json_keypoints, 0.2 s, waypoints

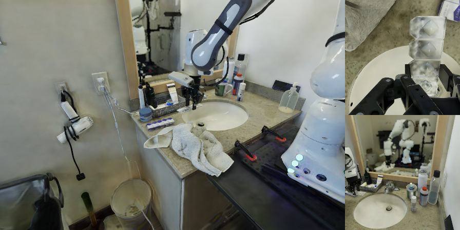R 483 133 103, 1 1 -100, 100 7 1, 45. Camera -104 622 498, 72 -46 -51, -54 -84 0
{"arm": {"points": [482.1, 132.3, 222.9, 451.0, 130.7, 102.6, 516.0, 135.5, 103.3]}}

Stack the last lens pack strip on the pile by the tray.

{"arm": {"points": [506.2, 172.5, 217.4, 494.1, 171.8, 97.3, 519.6, 172.0, 97.4]}}
